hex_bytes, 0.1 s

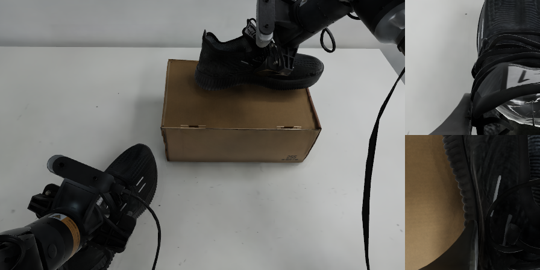R 121 354 496, -43 81 40, 5 -42 91, 82. L -160 446 202, 3 78 63, 93 21 -31, 89. Camera 564, 1 78 62, 100 -1 0

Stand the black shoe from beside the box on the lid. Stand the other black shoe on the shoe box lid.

7D57D58367F980A81197889D7D17197E880F805853
